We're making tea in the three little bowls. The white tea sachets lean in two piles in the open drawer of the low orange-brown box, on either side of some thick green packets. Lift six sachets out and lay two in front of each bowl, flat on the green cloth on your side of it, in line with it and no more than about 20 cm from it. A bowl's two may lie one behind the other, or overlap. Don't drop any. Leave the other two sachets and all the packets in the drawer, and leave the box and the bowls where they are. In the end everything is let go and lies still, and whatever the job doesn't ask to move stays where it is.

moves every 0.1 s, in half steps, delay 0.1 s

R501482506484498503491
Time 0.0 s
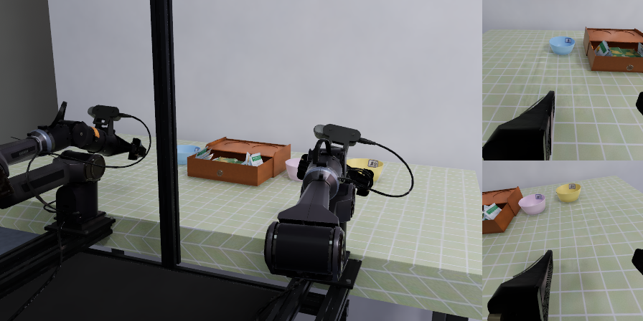C515 R554576506530540586591514462100 L425573564532537587593505463100

R502462510469498507491
R508430547452500504480
R513412579445502499484
R511432569461504494491
R507446590469510485487
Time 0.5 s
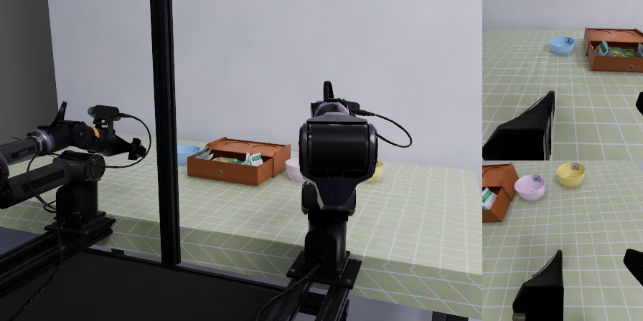C515 R554567513526563573592507461077 L425573564532537587593505463100

R504456613470512479488
R487462642475510474485
R473468654483508472490
R456486651491506471486
R445498649497506470491
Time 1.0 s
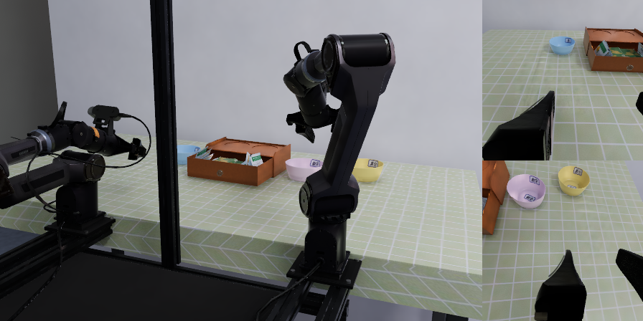C515 R551561537539572558589486458055 L425573564532537587593505463100

R432510641503504469488
R423518634509502470492
R413526624514500471489
R405534615516498473492
R397540602520496474489
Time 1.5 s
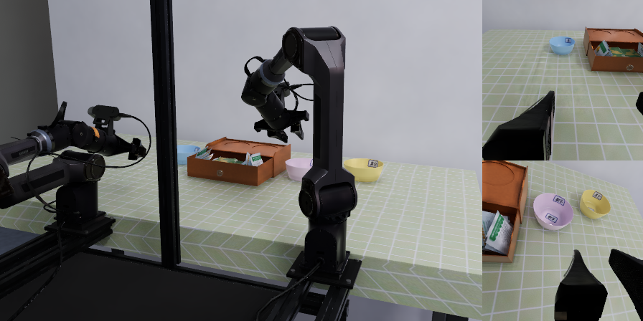C515 R534567565551563559586469459036 L425573564532537587593505463100

R392546593522494476493
R399546575523492480492
R405542564523492482495
R425532547520494487494
R439522536518496489500
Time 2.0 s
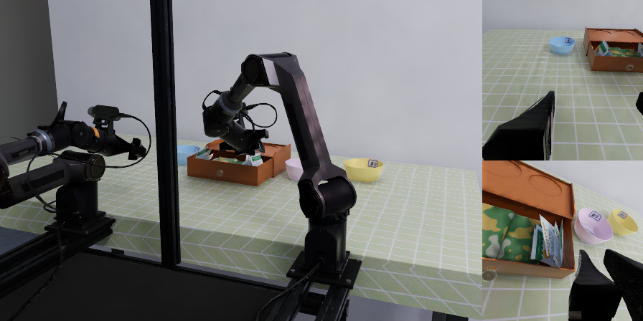C515 R512580581553549569584462462023 L425573564532537587593505463100

R469506521515498493500
R488494512512500496500
R501488508508502497500
R503486508506502497500
R505488505506502497500
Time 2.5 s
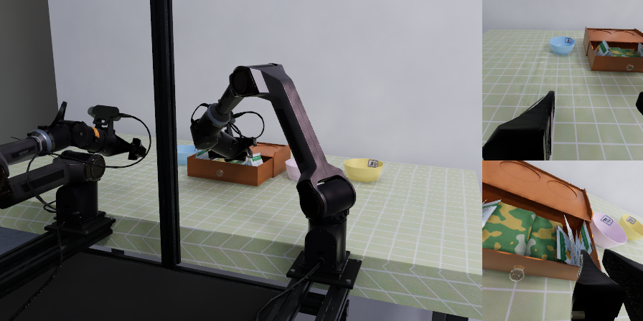C515 R506583584553544573584462462021 L425573564532537587593505463100

R505490503
R503494504
hold
hold
hold
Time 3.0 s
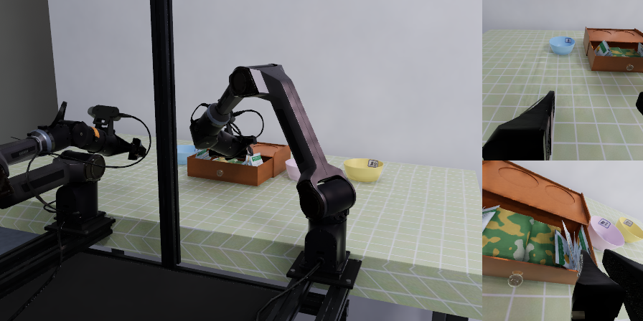C515 R506582585553541574584462461021 L425573564532537587593505463100

hold
R509502503503500506500
R513504508506500511500
R516506510506498509500
R511508508501498508500
R508506509
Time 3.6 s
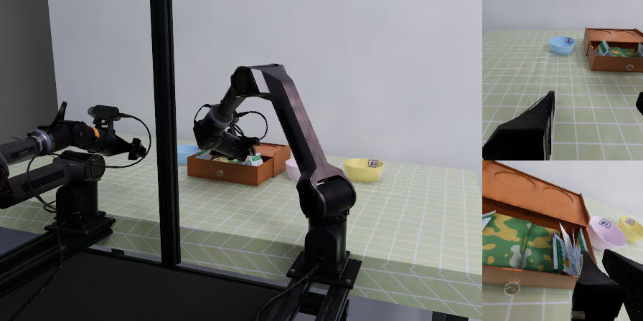C515 R508582587553541575585466459021 L425573564532537587593505463100

R506508509
R506508513
R507510515
R507512515
R507512517
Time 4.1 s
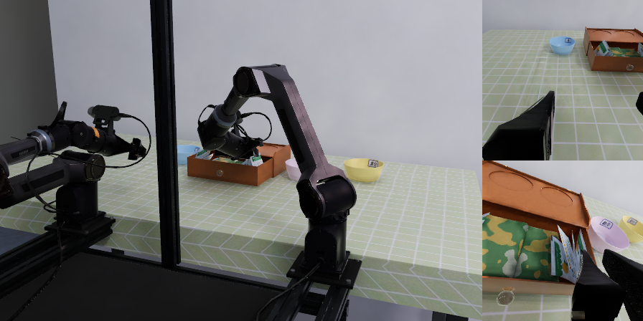C515 R510584589552542574585467459021 L425573564532537587593505463100

R502508512500496502479
R497506509500496502479
R494502503498498502491
R494502503
R491482506498498500500
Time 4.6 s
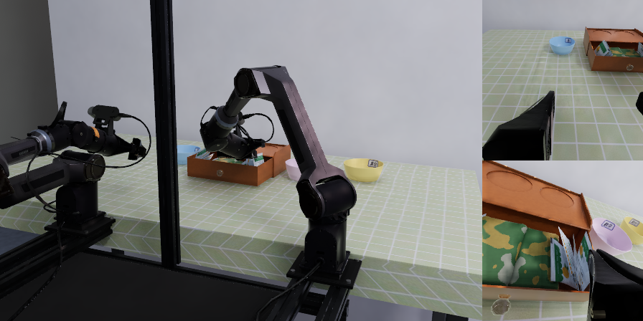C515 R511584590552541575585467459001 L425573564532537587593505463100

R485462507
R479422508
R477388508
R480378503
R484386501
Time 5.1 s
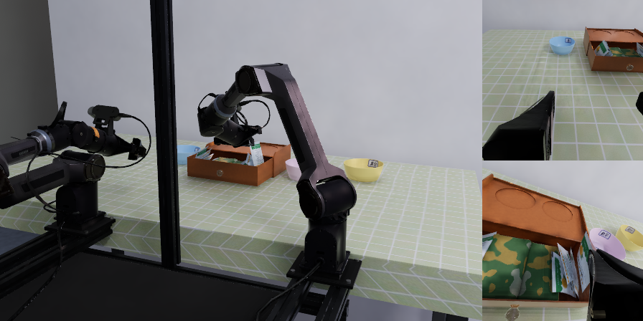C515 R509573593552541575585467459001 L425573564532537587593505463100

R489430496
R493466495
R495488493
R495494495
R495492495
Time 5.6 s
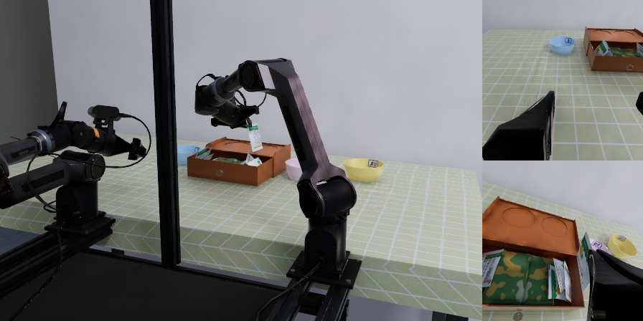C515 R507562593552541575585466459001 L425573564532537587593505463100

R495492495
R495492497
R496494499
hold
hold
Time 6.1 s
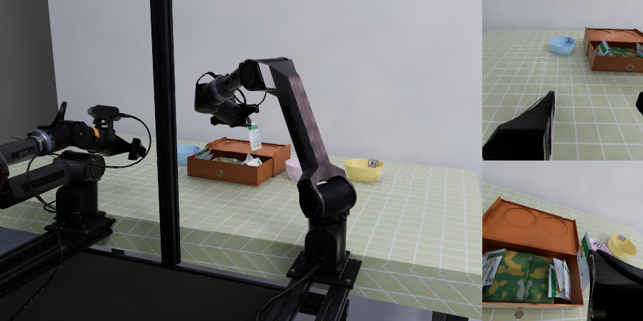C515 R507562593552542575585467460001 L425573564532537587593505463100

hold
hold
R509500492492490491500
R518500487485482480499
R534506474468470465499
R549512466458462452500
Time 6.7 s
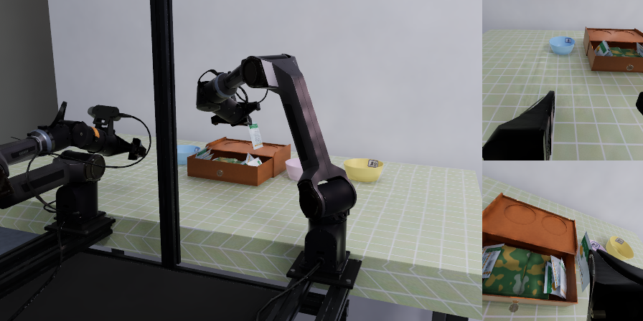C515 R508560590549543576585458469001 L425573564532537587593505463100

R558522456450456445499
R559530452448454444499
R557542452446452442499
R555552452446452442499
R550570457446452442500
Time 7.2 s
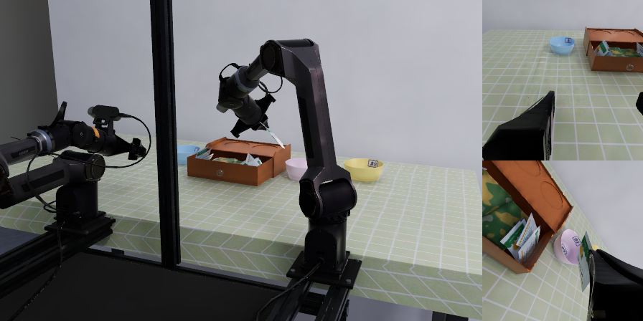C515 R519563582544550574567427510001 L425573564532537587593505463100

R546584462446452444500
R540602473446454444500 L507484503485502505491
R536616482449454446500 L513466506469504511491
R526622496456460453500 L532442533449504523477
R519626503461466458499 L546428557436504533482
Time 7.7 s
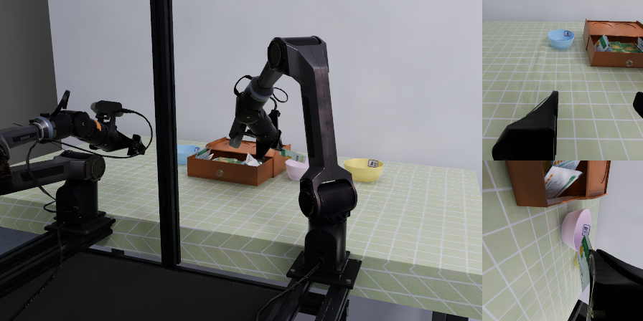C515 R528578575542559569527419553001 L427571564531548582592505462088

R513608506473478474500 L569442590438498541474
R509588507483488485499 L583462612443490548482
R509558503491494493519 L592494619458482552477
R508536499496498499519 L602518615468482552485
R507524491496500501534 L608542602482482550481
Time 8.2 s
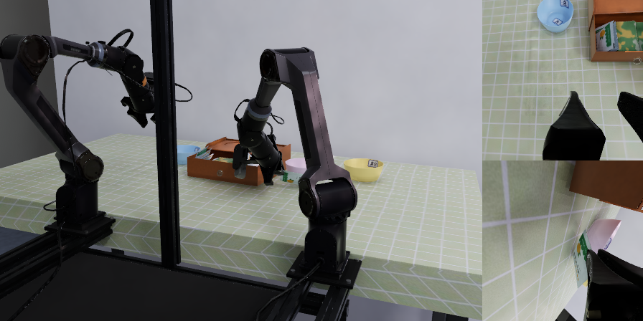C515 R530594577543562566506425566011 L443563584509583555590517459049

R505524481496502501522 L608556592490484548488
R505524467496502501521 L599560573497484541486
R501522459496502501512 L586560557502486536491
R499512456498500500506 L567550540505488528491
R499504458 L551540528506490523495
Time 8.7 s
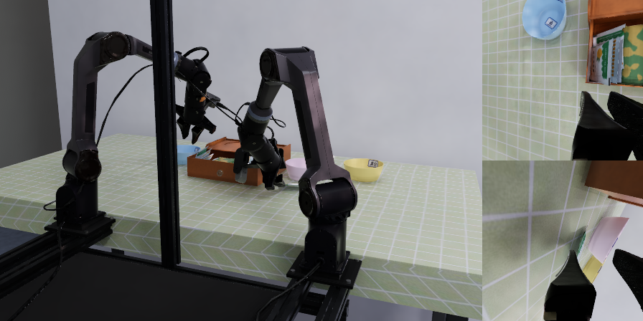C515 R530596572542563565507426567049 L466577600477585548583543465024

R501502469 L527520516506494513500
R505504481 L511506508505496507500
R506506489 L501496504
R509508490 L501494504
R509508492 L501494504
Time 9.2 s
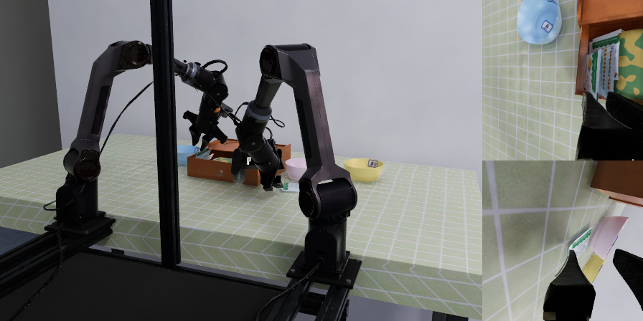C515 R529595569541563566507426566049 L469581602472582549581548466022

R509508492 L501494504
R507506493 L500496502
R505506495
R502504498
hold
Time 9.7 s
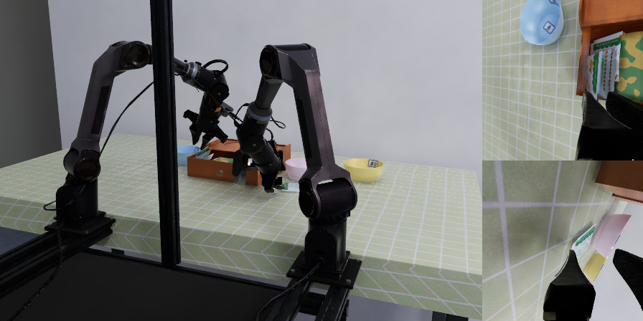C515 R530596568542563566507426567049 L469580602471582549581549468022

hold
L502504502
L505510503500502498500
L503512506
L501512508
L499514508
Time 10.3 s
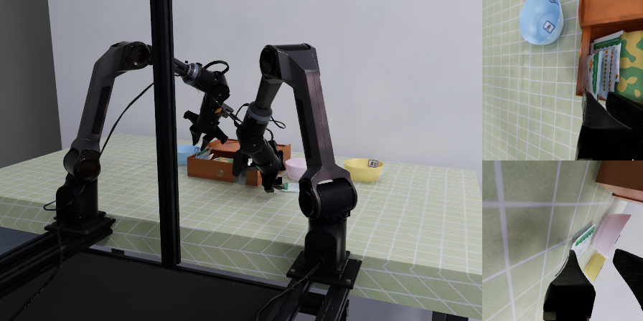C515 R530596568542563566507426567049 L469581603470582549581549468022

L497516509
L495518509
L493520509
L493518507
L495514505
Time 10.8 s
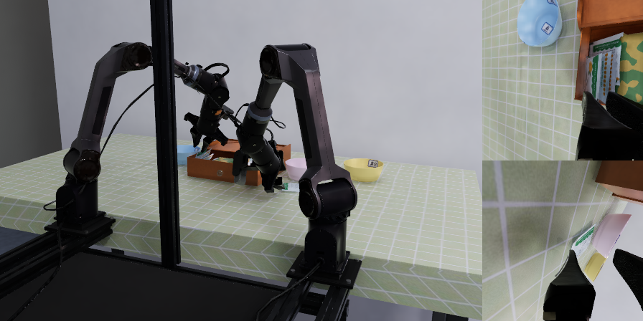C515 R530596568542563566507426567049 L469583604471582550581549467022

L491510506
L489508506
L487512508
L489514508
L498516502500502498478
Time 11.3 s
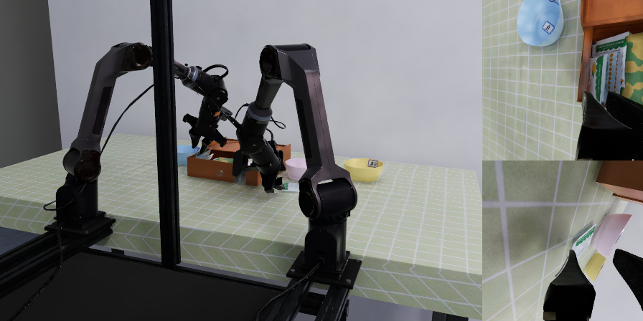C515 R530596568542563565507426567049 L468583605471582550581549468022

L506516499500502498478
L506514497498502498491
L504510497
L510490496500502500500
L519472493
L531432491503506495500
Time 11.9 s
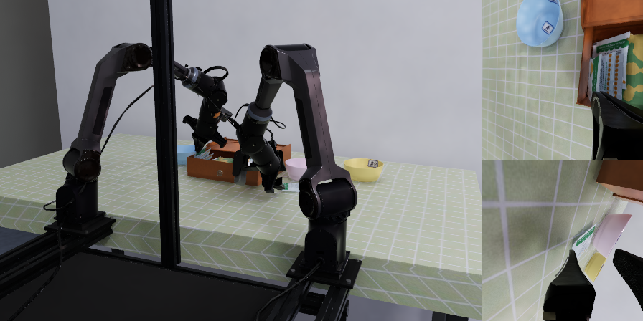C515 R530596568542563565507426567049 L469583605471581550582549468000

L534402486505508493500
L528396485506510489500
L520396487505512483500
L511432490504510487500
L503466493501506492500
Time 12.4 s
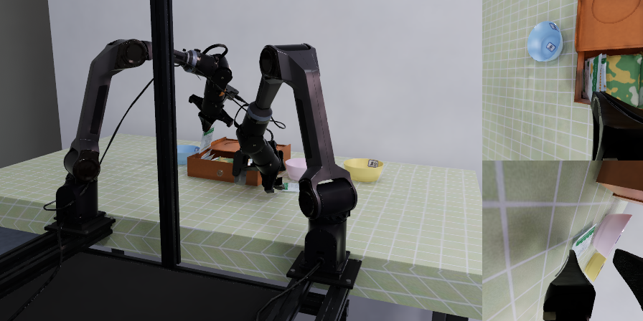C515 R530596568542563565507426567049 L475565605479580556582545466000

L501488494
L501494494
L501494494
L501494494
L501496496
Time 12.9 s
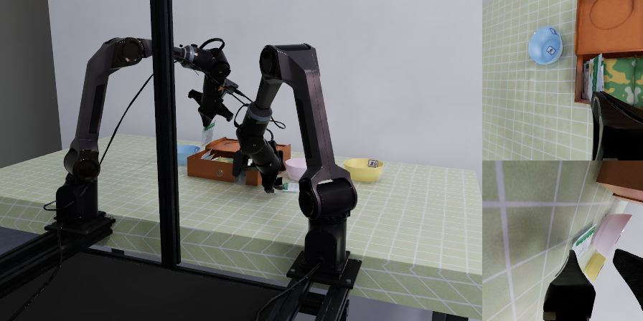C515 R530596568542563565507426567049 L475564604480580556582545465000

L500498498
hold
hold
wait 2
R498474502504512512500 L477490510494498489500
R499450504510524523500 L456476517488494476500
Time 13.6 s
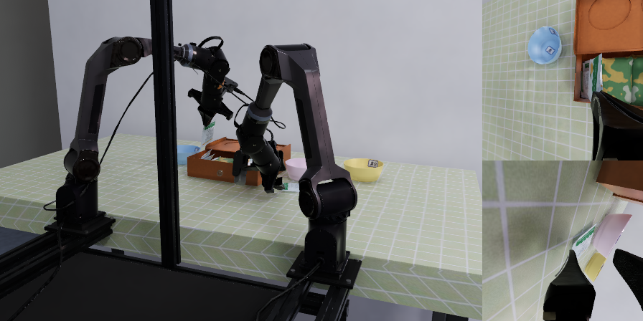C515 R530596568543563565507426567049 L475564604482581556583543465000

R489424518518542538493 L421478535479492457500
R483408529524556549493 L397484549472488442500
R473414545527562556491 L385514555469488434500
R468428552528564560494 L385538555468490430500
R462452563528566562492 L395566554470490430500
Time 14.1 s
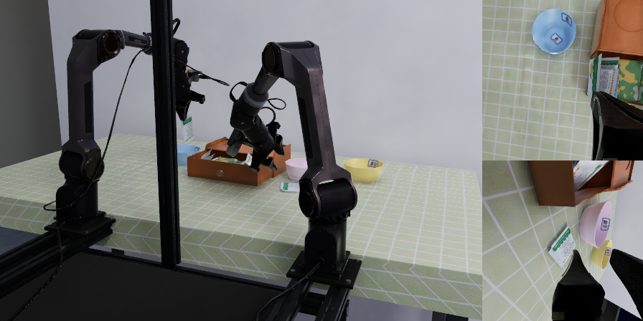C515 R525581575545567559551426544038 L452563612509593536595502470000

R461476569526568563494 L403582552472490428500
R462496575526570563492 L423598547472488428500
R464508577526570563494 L436612543470488428500
R468518574526568561492 L464602528472490438500
R473524571528566560494 L484590515473492444500
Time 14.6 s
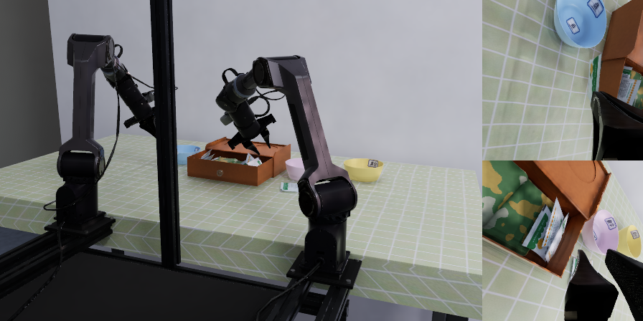C515 R516581591542575551588452497026 L435582621551584521586452485000

R483524559525560555493 L505568505481494460500
R490524550522554549500 L512554500488498474500
R498520539518540538500 L512532498494498487520
R503518532515528528500 L508518497497500492520
R503508520509516517500 L498520498497500496534
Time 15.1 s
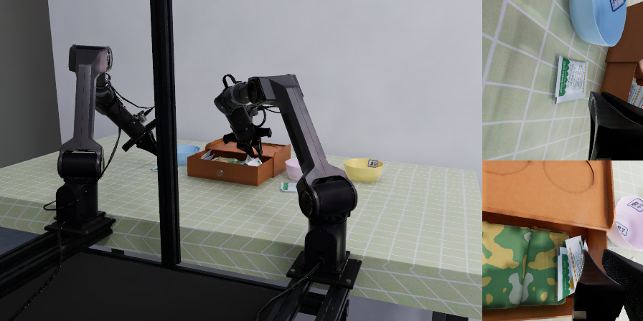C515 R513587599538579547590479463019 L436591622563576516577437491012

R502500514506508509500 L490526500497500496522
R498492512505502505500 L476534500495500497521
R498490511505500503500 L464536502496498499512
R499490508 L460524503496498499506
R499492508 L462510502
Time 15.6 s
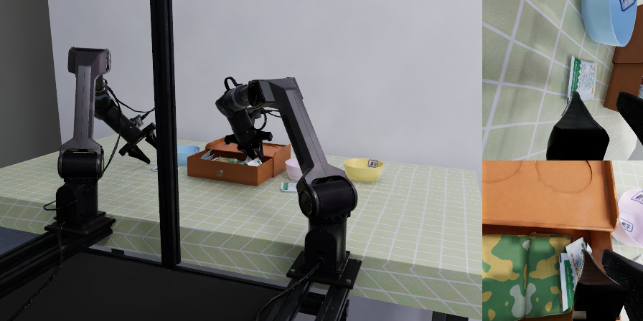C515 R513588600538580546589483458019 L432595622564575516577437492049

R501492506 L476504500
R501494506 L488504500
R501496504 L496506499
R498496502 L498508498
R496496503 L498508498
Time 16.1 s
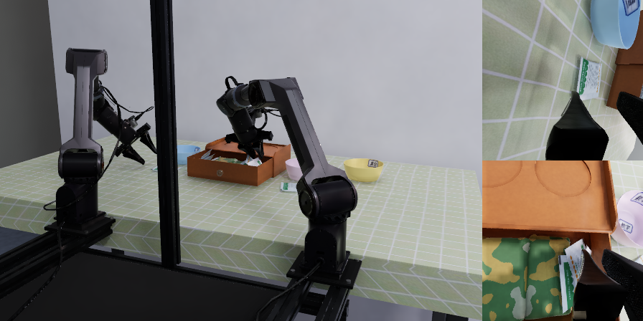C515 R514588601537580547589484457019 L428595622564575517577436493049

R498498502 L498508498
L498506498
hold
hold
hold
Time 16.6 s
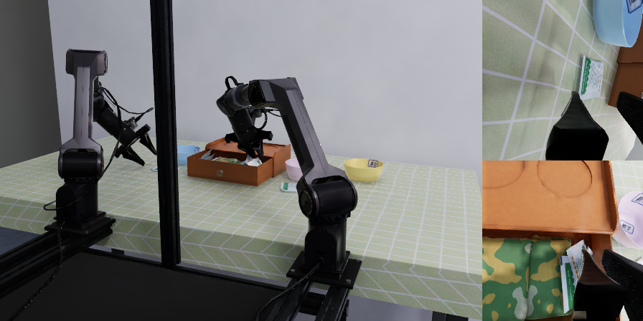C515 R513588601537580547589484457019 L428596622564575515576436493049

hold
R501500506500500502500
R500502512
R502506512
R505514507
R511520504
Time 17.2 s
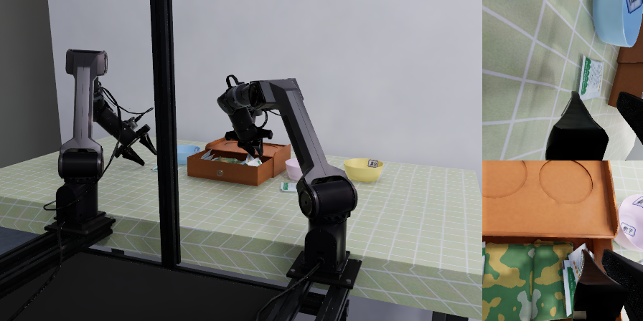C515 R513587603536580548589487457019 L428596622564575515576436493049

R513522508
R515526508
R517528507
R518518501498498498490
R519508495498498498490
